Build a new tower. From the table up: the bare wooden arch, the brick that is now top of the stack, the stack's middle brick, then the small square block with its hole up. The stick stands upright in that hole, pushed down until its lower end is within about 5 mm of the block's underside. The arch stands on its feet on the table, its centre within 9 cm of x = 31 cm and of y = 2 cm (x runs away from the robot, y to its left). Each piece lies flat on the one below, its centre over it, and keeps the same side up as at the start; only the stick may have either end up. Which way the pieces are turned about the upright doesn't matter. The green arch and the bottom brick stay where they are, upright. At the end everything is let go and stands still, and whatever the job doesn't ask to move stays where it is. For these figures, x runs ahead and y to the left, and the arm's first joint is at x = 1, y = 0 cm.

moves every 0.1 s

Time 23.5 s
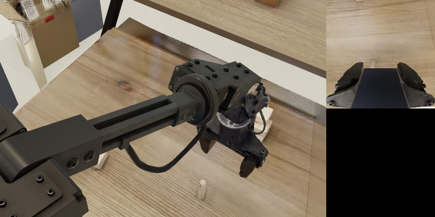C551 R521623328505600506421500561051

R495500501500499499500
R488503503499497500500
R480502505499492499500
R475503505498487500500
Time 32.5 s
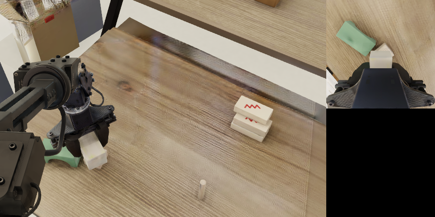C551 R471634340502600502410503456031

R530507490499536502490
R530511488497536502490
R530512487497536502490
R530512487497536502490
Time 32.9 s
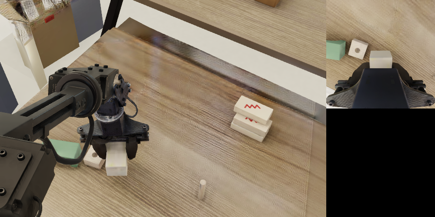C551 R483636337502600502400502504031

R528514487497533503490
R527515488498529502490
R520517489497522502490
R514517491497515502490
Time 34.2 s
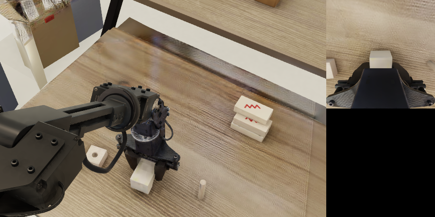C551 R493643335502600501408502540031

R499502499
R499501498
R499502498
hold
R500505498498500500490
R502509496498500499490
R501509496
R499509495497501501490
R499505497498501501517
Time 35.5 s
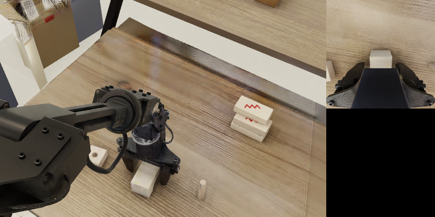C551 R493645335502600500408502540046

R499503498
R499503498
R499502498
R499502498
R500502498
R500502498
R500502498
R500502499
R499502499
R499503498
R499503498
R499502498
R499502498
R500502499
R500502499
R500502498
R499503498
R499502499
R499502498
R500502498
R500502498
R500503498
R501492501500500500500
R502482505501500499500
R503475505501497500500
R505470505501494500500
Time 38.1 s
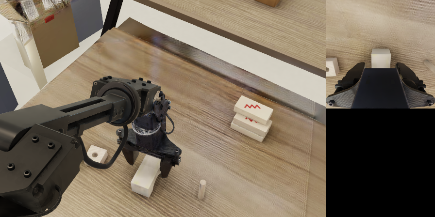C551 R494639336502600500407502537046

R508473509499487500506
R511478515499482501506
R518485522499476501500
R524490528499471501500
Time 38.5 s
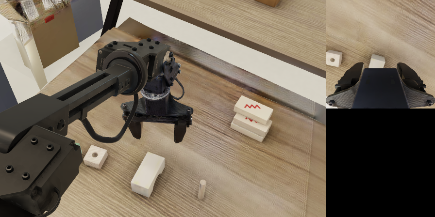C551 R498629344503600502400503504050

R526499529498469503500
R527503528499469503500
R529508526498469503500
R531509525498468503500
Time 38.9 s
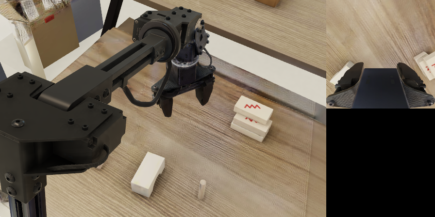C551 R509628356503600502411503454050

R532513524499469503500
R533515524499470503500
R530516519498477502500
R527518515499482502500
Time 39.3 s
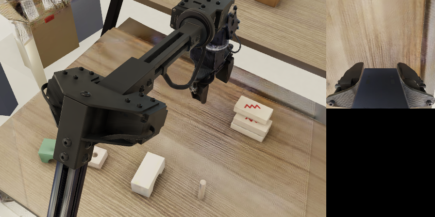C551 R520631367502600502439503421050

R523517507499488503500
R521515501498493502500
R517512499500498501500
R513509500502501500500
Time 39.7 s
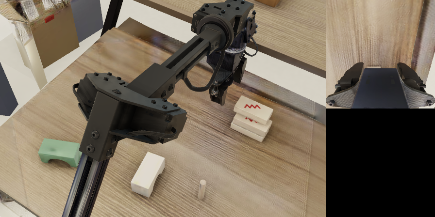C551 R527634369502600501447502415050

R505506499500500500500
R498503498499499501500
R497503499
R498502500
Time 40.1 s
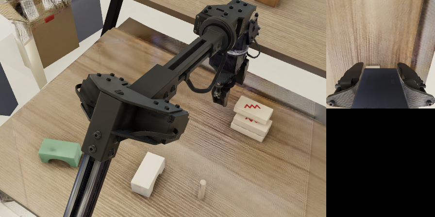C551 R527635369502600501447502415050

R499502499
R499503499
R499502499
R500503499
R500503499
R500503499
R500503499
R499502499
R500502499
R500502499
R500502499
R499502499
R500502499
R500503499
R499502499
R499502499
R499502500
R500503499
R500503499
R499503499
R500502499
R500502499
R499502499
R500496492498501501500
R502490485498502502500
R507492482
R513493479499501501500
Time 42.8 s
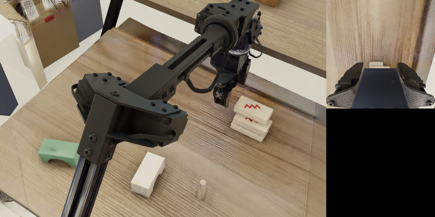C551 R528632366502600501447502415050

R519499485
R522502493
R518506498500501500500
R513510499501500499500
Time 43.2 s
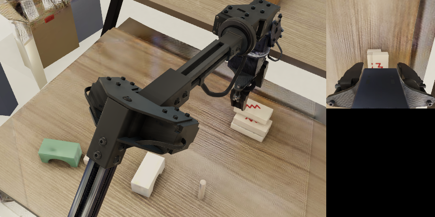C551 R534632364502600501447502415050

R503509499500499501500
R497505499
R497503499
R498502499
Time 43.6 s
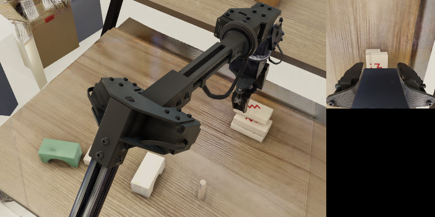C551 R535633364502600501447502415050

R499503499
R499504499
R499504499
R499503499
R500503499
R499503499
R499502499
R500502499
R499503499
R499502499
hold
R500502499
R499503499
R499503499
R500502499
R500502499
R500503499
R500502499
R500502499
R500502499
R500502499
R500502499
R500502499
R502498494
R504495488500501500500
R507498489499502502500
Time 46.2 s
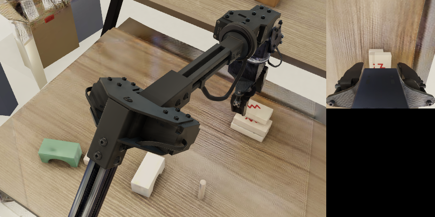C551 R534633362502600500447501415050

R512500492499502503500
R511505494499502502500
R507508496
R500507498499500502500
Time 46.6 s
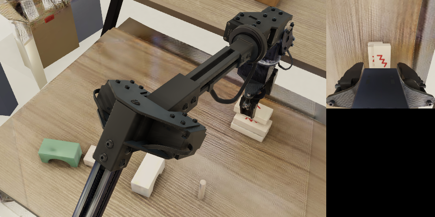C551 R537633361501600500446501416050

R497504501499499501500
R498502501
R499502500
R499502499
R499503499
R499502500
hold
hold
R499503499
R499502499
R500502500
hold
R499502499
R499502500
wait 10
R500508499
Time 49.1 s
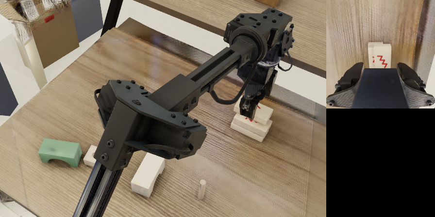C551 R537633361501600500446501416050

R499517498
R499517499
R498515499499500502500
R499510500
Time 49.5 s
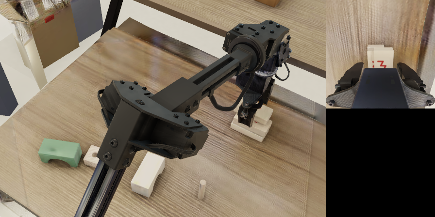C551 R537639360501600499447499415050

R499507500
R500502501501500500460
R501496502501500499460
R501496501501500499464
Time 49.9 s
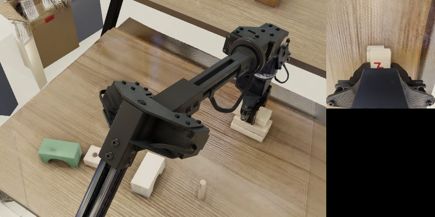C551 R537640360501600499447499415028

R500497500501500500473
R500498501501500500473
R500498501501500500473
R500498501
R500497501
R500498500
R500498501
R500498501
R500497501
R500498500
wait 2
R493495498499501501490
R485490496497502502490
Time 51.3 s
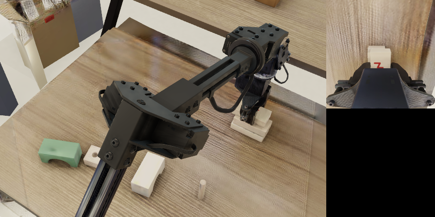C551 R536639360500600498447498415029

R479489493499509500490
R476488492502516497490
R469488487503525497490
R463489482502532499490
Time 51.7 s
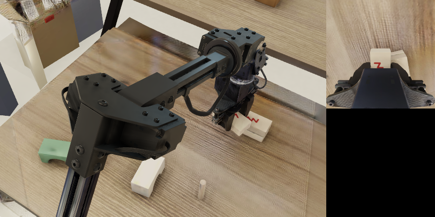C551 R526637354500600498423498436029

R462490481501532499490
R463491482501533499490
R465492483501533499490
R465494483501533499490
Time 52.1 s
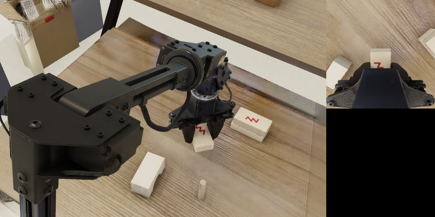C551 R512636345499600498401499483029

R463495482501533499490
R462496481501532499490
R465497483501526499490
R469498484501521500490
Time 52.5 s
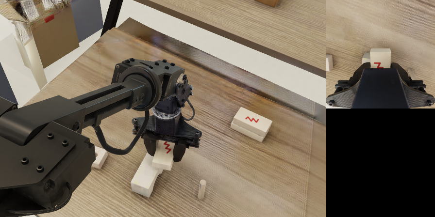C551 R498636337499600499404500528029

R475501488501515500490
R480503491501509499490
R487508494500504500490
R493511496499500501490
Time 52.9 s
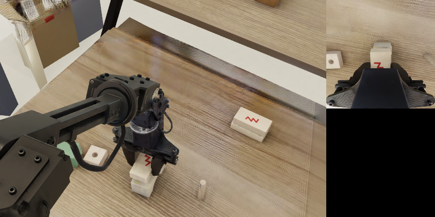C551 R492638334499600500408500539029

R500505498500501500490
R504498499500501499490
R503498499
R502499500
R502500499
R502500499
R502500499
R502499499
R502499499
R502500499
R502500499
R502500499
R502499499
R502499499
R502500499
R502500499
R502500499
R502500499
R502499499
hold
R502504497499501499490
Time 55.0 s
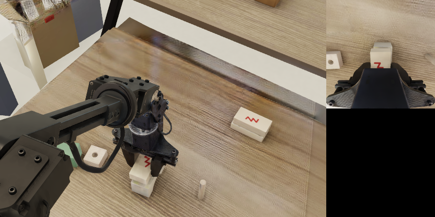C551 R492638334499600500408500540029

R503509495498500498490
R502508496
R501508496
R501503499499501499517
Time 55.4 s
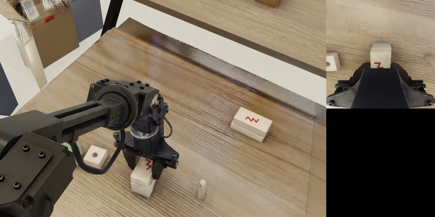C551 R493640333501600500408501540029

R501500500500501499517
R501500500500500500514
hold
hold
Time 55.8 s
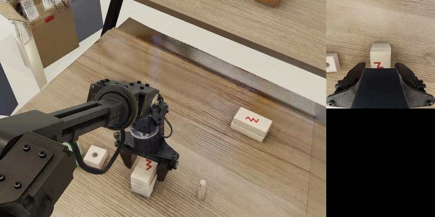C551 R493640333501600500409501541044

hold
R501491502
R501482504501500499500
R506475507502496499500
R511472508502492499500
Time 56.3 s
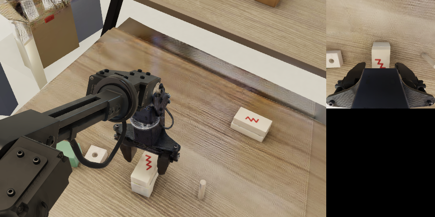C551 R493634334500600498407501537044

R518479514501485500508
R524488518500481500508
R532495520499475501500
R538500519498469501500
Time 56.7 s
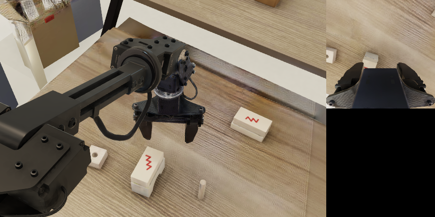C551 R503628343501600500400501501050

R540503517499469501500
R540505515499469501500
R540507512499469501500
R540508511499469501500
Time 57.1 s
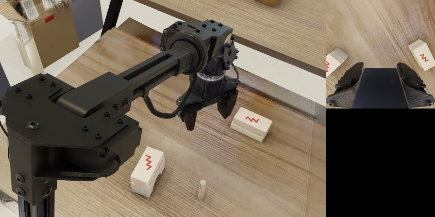C551 R517629350501600500412501452050

R541510510499470501500
R541512511499471501500
R537513508499477501500
R533514507499482501500
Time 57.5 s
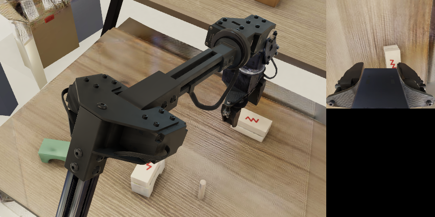C551 R532632356501600500439500421050

R525514504499489501500
R518514503499494500500
R511512503500497499500
R509509504502499498500
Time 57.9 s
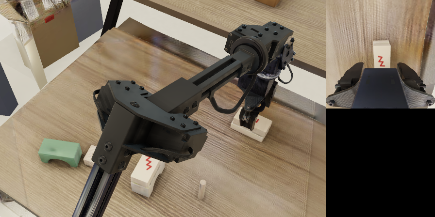C551 R538637358500600499446500416050

R502505503501499499500
R496501502500498500500
R497499501
R498499501
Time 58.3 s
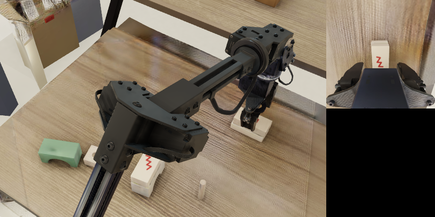C551 R538637358501600500446500416050

hold
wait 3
R497509501500500502500
R494517500501500504500
R495517500500500503500
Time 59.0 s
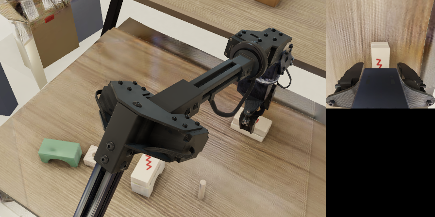C551 R538640358500600501447501415050

R496515499500501503500
R498512500
R498509501
R500502501500500500460
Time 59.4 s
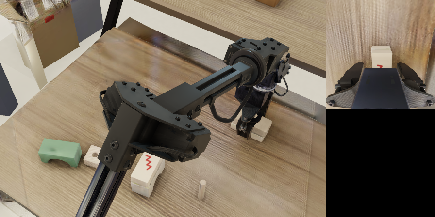C551 R537643358499600501446500416044

R502497501500500499460
R502497501500500499464
R500499500500500500473
R500499500500500500473
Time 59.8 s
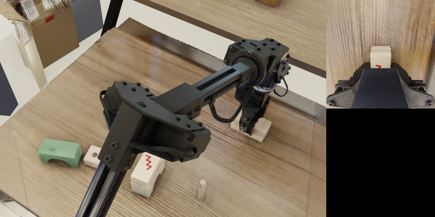C551 R537644358499600501446500416029

R501498501500500500473
R501498501
hold
R494494499499501501490
R487489497497502502490
R482485496500509500490
R477484495502516497490
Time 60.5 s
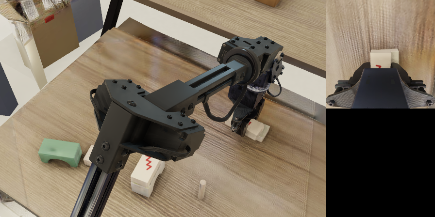C551 R532642355497600498438497422029

R470482489502524497490
R463482485501530498490
R463484483500531498490
R465485484500531497490
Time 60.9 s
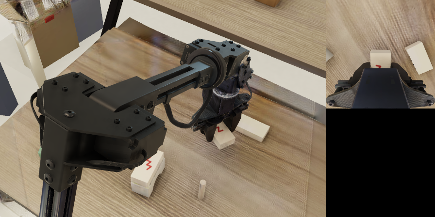C551 R519637348498600500409498458029

R466487484501532497490
R465488484501532497490
R464489484501531497490
R463490484501530498490
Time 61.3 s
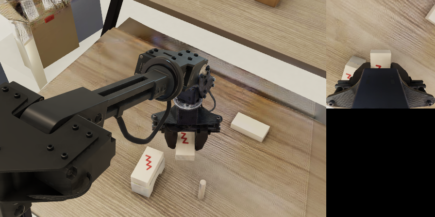C551 R506634341500600500400500510029

R466492485502524498490
R469494486502520498490
R475497489501513498490
R480500492501507498490
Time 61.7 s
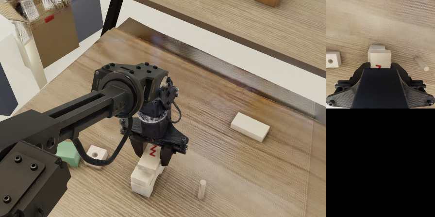C551 R495633335501600501407501537029

R487506495500503499490
R493510496499500500490
R499504499
R502498501500502500490
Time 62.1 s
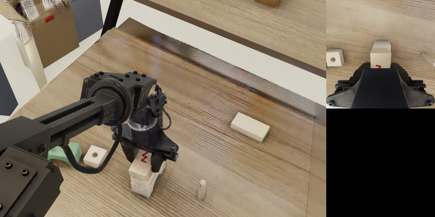C551 R492635334502600501408501539029

R502497501
R502498501
hold
hold
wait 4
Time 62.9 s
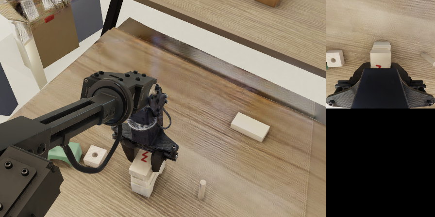C551 R492635334502600502408501539029

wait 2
R501504498499500500490
R501509496497500499490
R501509496
R499508497
R499503501501500500517
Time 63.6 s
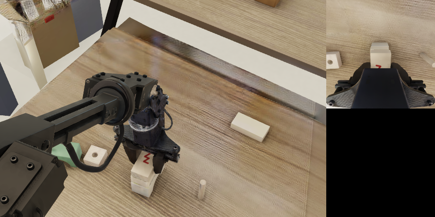C551 R493636334503600500408503540029

R499500501501500501517
R499501500500500501514
hold
R499502499
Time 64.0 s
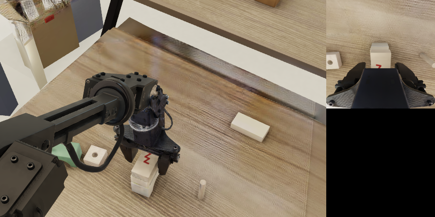C551 R493636334503600500408503540044

R499502499
R499502499
R499502499
R498502499
R499502499
R499502499
R499502499
R499502498
R499502499
hold
R500491501
R501482503501500499500
R498476505502491499500
R494473506502483500500
